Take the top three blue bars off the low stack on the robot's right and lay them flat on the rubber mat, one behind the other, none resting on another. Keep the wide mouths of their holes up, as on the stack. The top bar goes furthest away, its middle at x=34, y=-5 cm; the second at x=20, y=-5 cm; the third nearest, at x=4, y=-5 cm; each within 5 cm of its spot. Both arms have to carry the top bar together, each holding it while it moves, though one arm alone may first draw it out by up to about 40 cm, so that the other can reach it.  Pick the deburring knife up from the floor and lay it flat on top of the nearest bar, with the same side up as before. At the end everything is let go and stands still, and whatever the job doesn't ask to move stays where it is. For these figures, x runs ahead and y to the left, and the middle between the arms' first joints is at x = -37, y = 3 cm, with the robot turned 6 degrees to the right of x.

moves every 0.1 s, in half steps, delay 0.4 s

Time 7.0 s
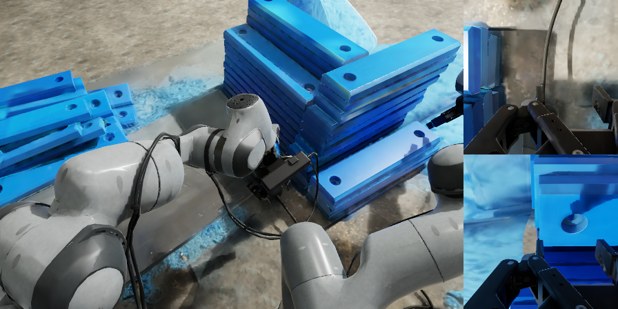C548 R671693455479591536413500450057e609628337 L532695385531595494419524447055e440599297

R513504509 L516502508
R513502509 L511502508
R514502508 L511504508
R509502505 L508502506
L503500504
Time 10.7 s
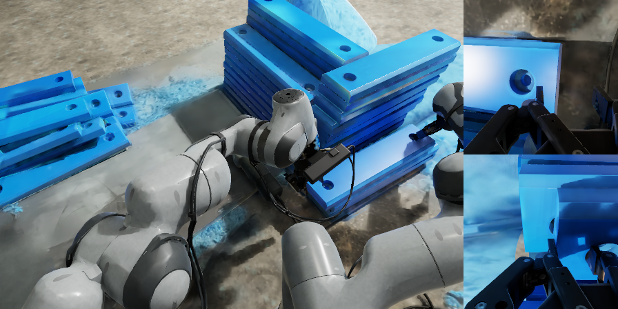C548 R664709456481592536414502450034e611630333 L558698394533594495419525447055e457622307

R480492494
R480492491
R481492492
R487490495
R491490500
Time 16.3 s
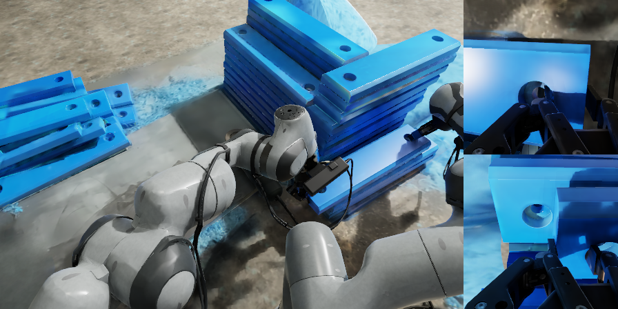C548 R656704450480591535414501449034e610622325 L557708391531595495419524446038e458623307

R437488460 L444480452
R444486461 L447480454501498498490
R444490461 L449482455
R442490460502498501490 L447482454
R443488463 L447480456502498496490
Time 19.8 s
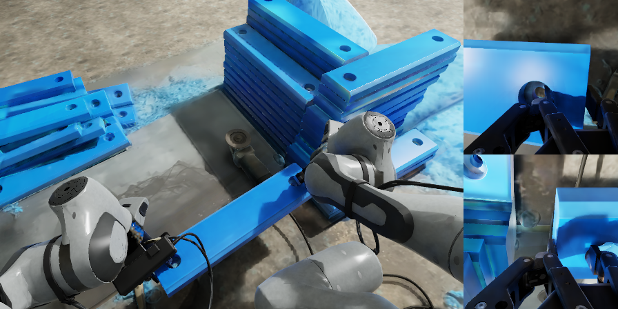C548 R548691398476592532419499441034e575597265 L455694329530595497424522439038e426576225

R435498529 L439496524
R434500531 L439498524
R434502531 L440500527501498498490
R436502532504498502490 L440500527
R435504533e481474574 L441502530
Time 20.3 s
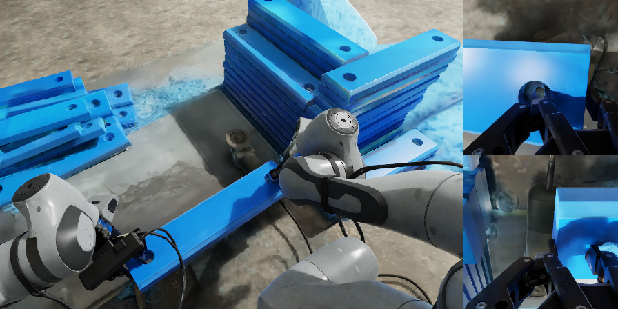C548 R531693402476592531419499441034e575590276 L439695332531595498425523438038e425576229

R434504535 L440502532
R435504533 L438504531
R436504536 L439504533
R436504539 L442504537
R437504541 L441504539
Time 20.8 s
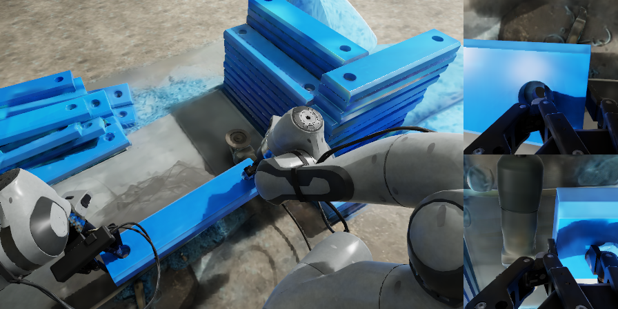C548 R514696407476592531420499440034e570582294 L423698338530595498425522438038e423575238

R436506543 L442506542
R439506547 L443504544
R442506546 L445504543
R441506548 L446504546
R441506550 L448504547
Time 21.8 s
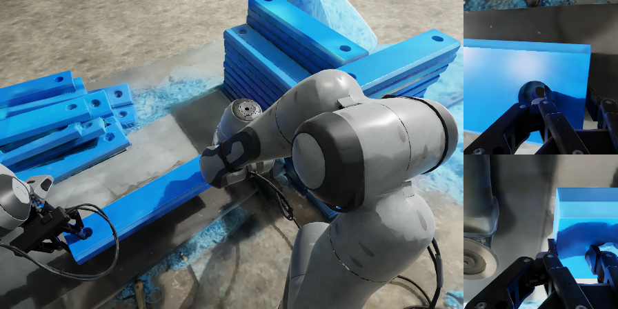C548 R484704424476592532420500440034e540576324 L392706355531595498425523438038e412578263

R452504547 L464498538
R440508561 L450506555
R440506561 L450506555
R447502558 L459502551
R448500559 L459502551
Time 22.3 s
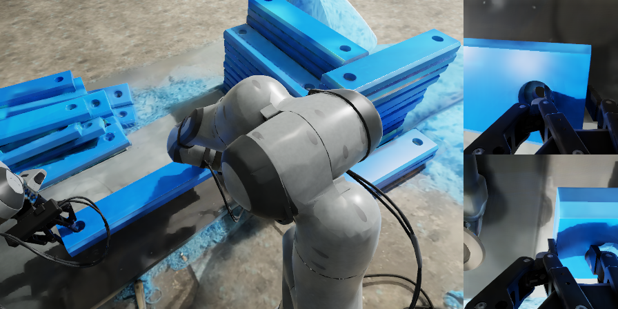C548 R477707431476592532420500440034e518579325 L385709362530595498425522438038e408581272

R444502559 L456504553
R442502558 L454504553
R444502559 L454504553
R444500559 L456502553
R445498557 L457500552
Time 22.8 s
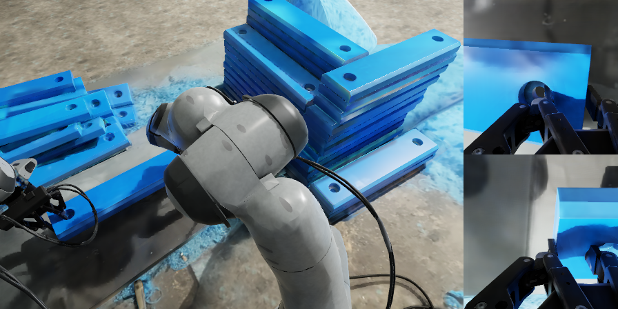C548 R464712443477592532420500441034e498589330 L372713374530595498425522438038e401589285

R445500557 L457502552
R444500559 L456502553
R445498557 L458502553
R453500550 L465506545
R461500538 L474504536
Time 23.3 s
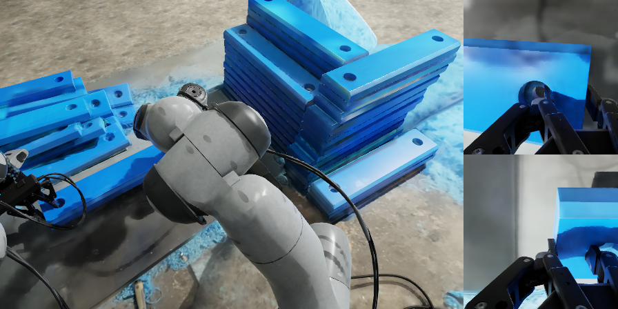C548 R452717456477592532420500441034e487600337 L360718386530595498425522438038e394600295

R472496528 L485500524
R480498521 L494502515
R488500514 L500506509
R489502512 L502508508
R489494512 L502502510
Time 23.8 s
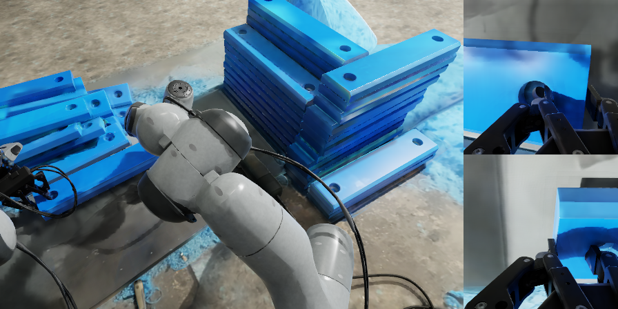C548 R442722465476592532419500441034e482610344 L350723396530595498425522438038e388612303

R489490512 L502496508
R490490510 L503496506
R493494510 L504502505
R493496510 L504502505
R493494510 L503502506
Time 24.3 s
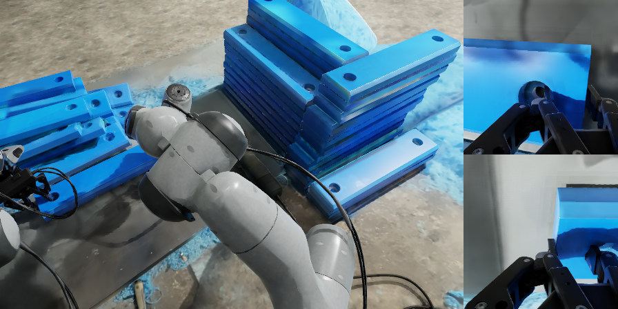C548 R441726467477592531419500441034e480614346 L348727397530595497425522438038e387616305

R493494510 L504498505
R493494510 L506494506
R500500500500500500490 L500500500500500500490
hold
hold
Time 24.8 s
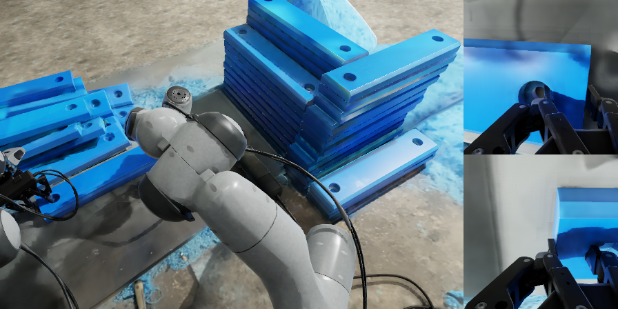C548 R441728467476592532419500441034e480615347 L348730398530595497425522438038e386617306

hold
R500500500500500500521 L500500500500500500518
R500500500500500500521 L500500500500500500518
R500500500500500500521 L500500500500500500518
R497496501500498500516 L501500498498500499510
R491494495500498500507 L501500498
R493494496
R495494497
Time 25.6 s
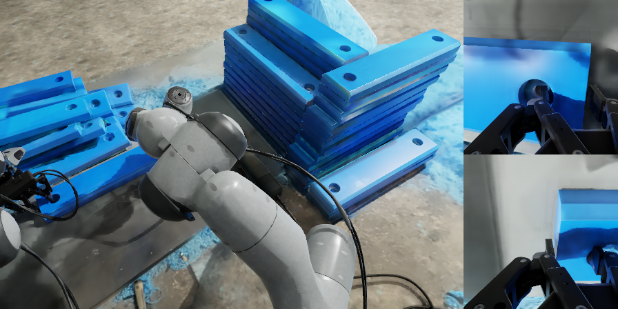C548 R441729467477592532419500441043e480615347 L348730398530595498425522438050e386617306

R497494501
R501494503
R501494503
R501496503
hold
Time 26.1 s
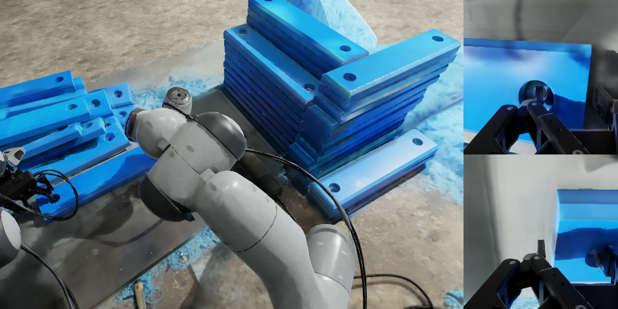C548 R441729466476592531420500441054e480615347 L348730398530595497425522438056e386617306

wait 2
R500482500 L500482500
R500466500 L500466500
R510430485 L504428493
R523412474 L508406486
R540432458 L524426472
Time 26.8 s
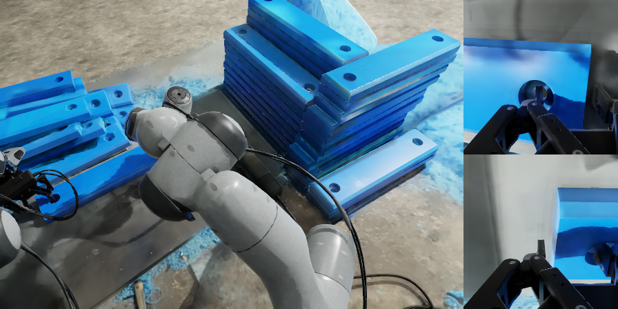C548 R441728467476592532420500441054e481613346 L348729398530595497425522438056e386616305

R548466448 L539464464
R554492449 L547492462
R549488451 L547492464
R550484449 L546488461
R552488449 L546498461
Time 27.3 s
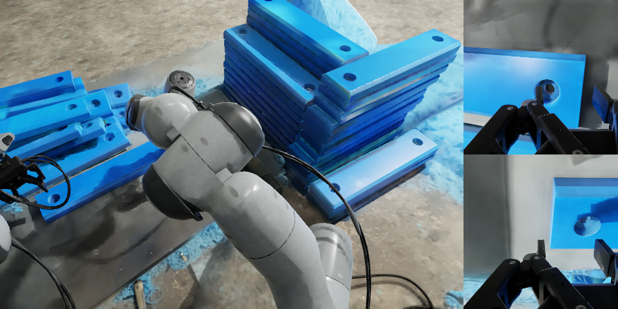C548 R446712461476592531419499441054e487602340 L351712395531595497425522438056e389607300

R552490449 L548502465
R549488447 L549498463
R552486449 L547494462
R551486450 L546496461
R551486450 L547498462
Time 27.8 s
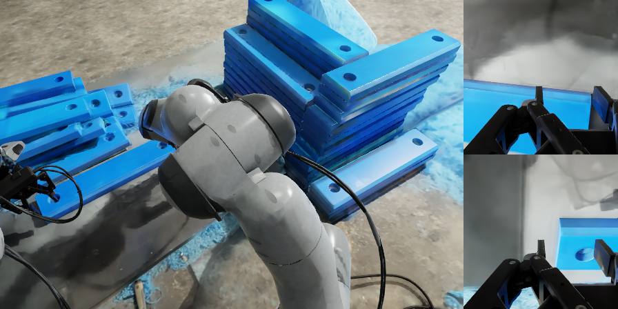C548 R459709449476592531419500441054e497591333 L362711385530595496424522438056e396597293

R550488449 L547498462
R552488449 L547496462
R553488451 L547496462
R548488457 L547498462
R529490470 L528498477
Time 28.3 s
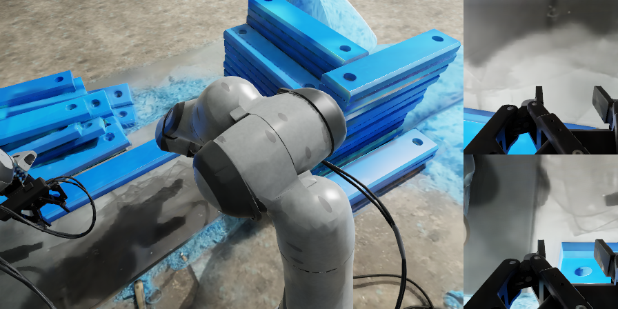C548 R472707436476592532419500441054e513581327 L374711376530595496424522438056e401589285

R537490472 L528498477
R550490465 L536498471
R559486457 L551498459
R562482460 L550496461
R560486464 L546496461
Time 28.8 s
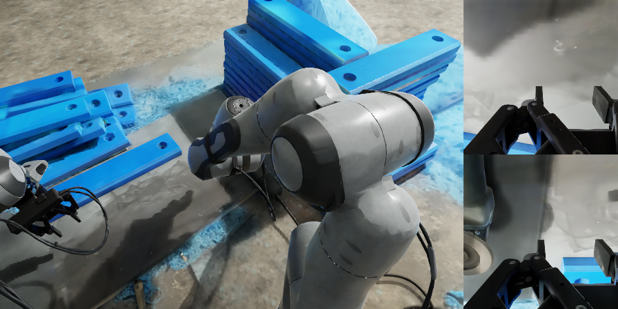C548 R483704426476592531420499441054e538576324 L383710368530595497424522438056e406583277

R558488467 L547498462
R562486469 L549496463
R564484468 L550496465
R565486471 L549496467
R566486474 L551496468
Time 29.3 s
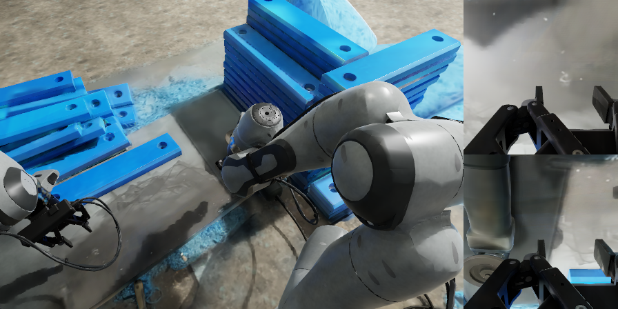C548 R498702416476592532419500441054e556577314 L395709359530595496424522438056e411579269

R567486477 L553496472
R569486478 L554496475
R570488478 L555496477503502499500
R569490480 L555494477
R568490482 L556494480
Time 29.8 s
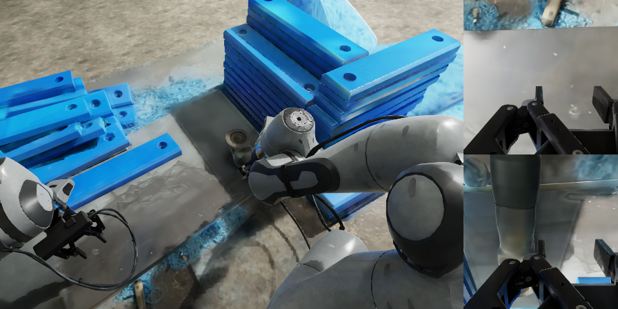C548 R514699409476592532419500441054e568581298 L407708351530595497424522438056e415576260

R568490484500502500500 L556494484
R571492486 L558494488
R571492486502502501500 L558494490
R570494487 L558494492500502500500
R572494488502504501500 L556494496
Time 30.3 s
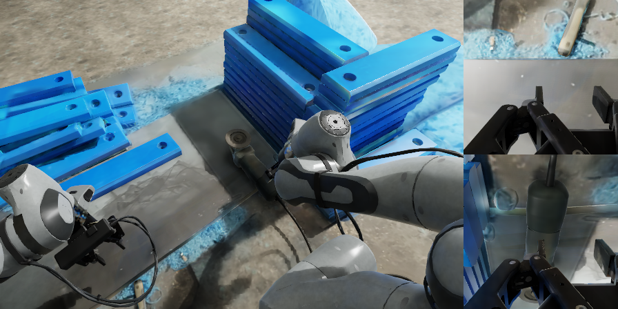C548 R532696404476592532419499441054e575588281 L421707346531595497424523440056e419575253

R573496491 L557492499
R572496493501504498500 L555492502503500499500
R572498493 L556492505503502499500
R571498495500504500500e507518479 L555492507
R573498498502504501500e514518487 L556492509
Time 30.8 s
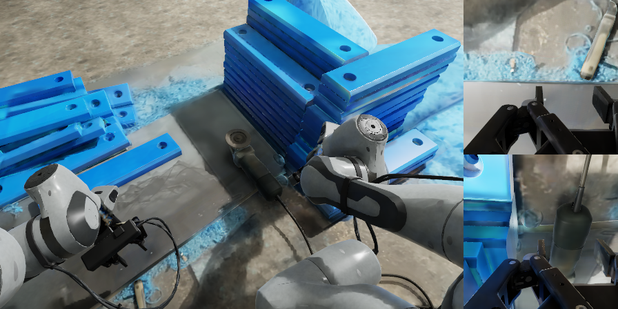C548 R550695400477592533417499444054e576594270 L436705345530595496423522440056e422575249

R572498504502504501500 L556494514500502500500
R571500506 L555496516
R572500513498502499500 L554494517
R571500520 L552492517500502500500
R570502521500502500500 L553494515
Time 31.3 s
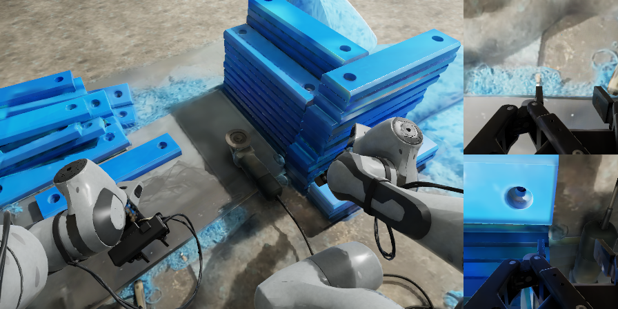C548 R568695399478591534415500448054e577597265 L451702346531595497422523442056e424575249

R568504525 L554494517500502500500
R568504529 L554496517
R565502535 L553494519500502500500
R563502538 L551496518
R563504538 L551496520
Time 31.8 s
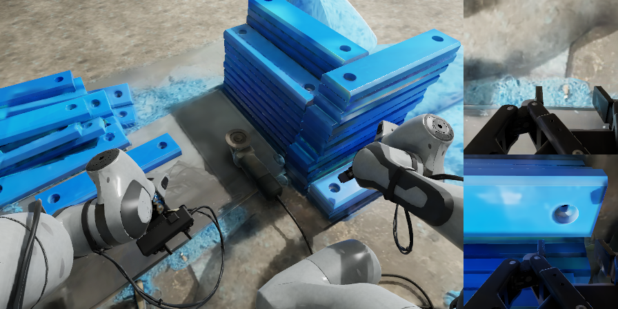C548 R586695402479592535414500450054e581597270 L465700351531595496421523444056e426575254

R563504538 L553496519500502500500
R565504539 L553498519
R565504539 L552498521
R565504539 L551498523
R563502540 L553498524500502500500
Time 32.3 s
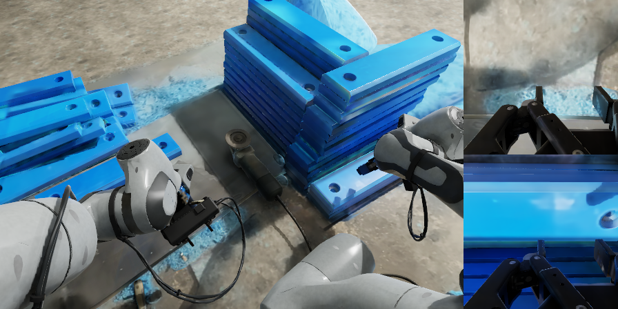C548 R602697411479591535413500450054e588597280 L479699355531595495420523445056e427577261

R563502540 L553500524
R563502538 L551502523
R563504538 L551500523
R565502539 L551500523
R563502540 L551502523
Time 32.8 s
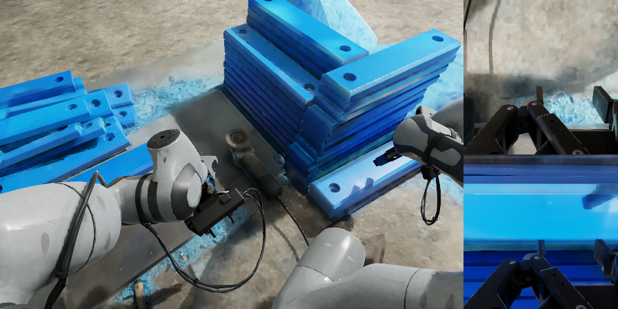C548 R618698420480592535413500450054e596600290 L493698361531595495419524446056e429579269

R564502541 L553504524
R565502539 L552502525
R565502539 L551502527
R565502539 L549502526
R565502539 L551504527
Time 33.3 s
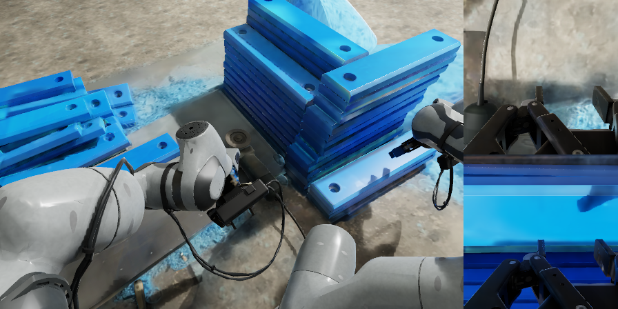C548 R634699429479592535413499450054e603607300 L507698367531595495419524446056e432583278

R565502539 L552504525
R565502539 L551504527
R567502540 L549504526
R568502538 L549504526
R562502537 L548504525
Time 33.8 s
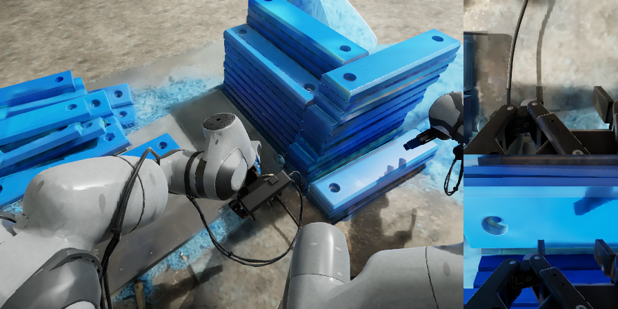C548 R650701439479592535413499450054e609616311 L520698373531595495419524446056e437590287

R553500533 L541502522
R543498525 L532502517
R537496520 L525502513
R530498516 L521502511
R519498510 L514502508
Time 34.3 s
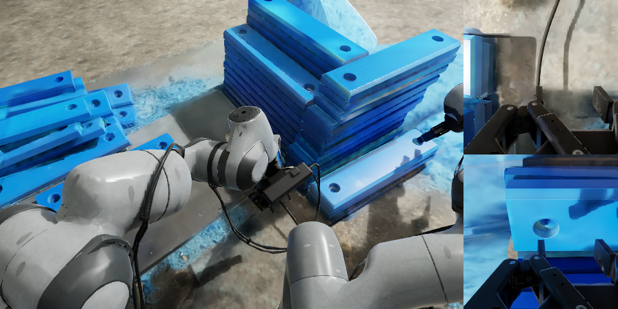C548 R665703448479592534413499450054e612627325 L533699380531595495419524446056e442597294

R516498508 L509500505
R517496507 L505500503
R519496508 L505500503
R517498511 L506502501
R516496508 L506502501
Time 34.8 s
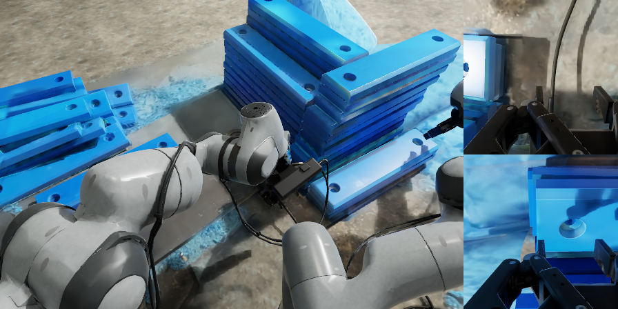C548 R671703452479592534414499450054e612633334 L538699383531595494419523446056e446601297

R516496508 L506500501
R512496504
R507498504
R504496500
R504496500
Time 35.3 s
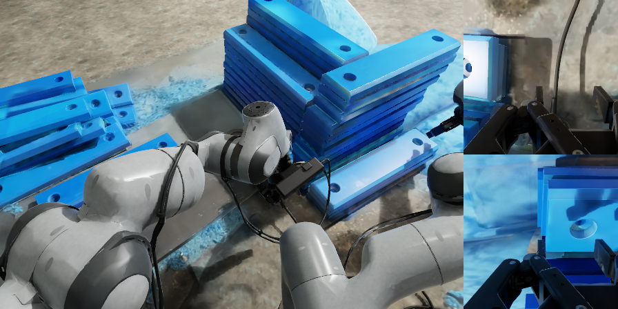C548 R675703454479592534414499450054e611636338 L539699384531595494419523446056e446602298

R503496499
R502496501
hold
hold
hold
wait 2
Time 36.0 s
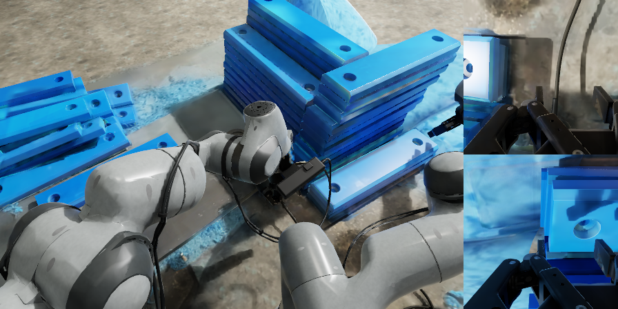C548 R676703454479592534414499450054e611638340 L540699384531595494419523446056e447603298

R497512505 L509504505500502500500
R492526511 L518508509
R487544520 L526510514
R488552523501502498500 L526510514
R492546516 L525508513
R496538507 L525508513501500498500
R500528500 L524508515
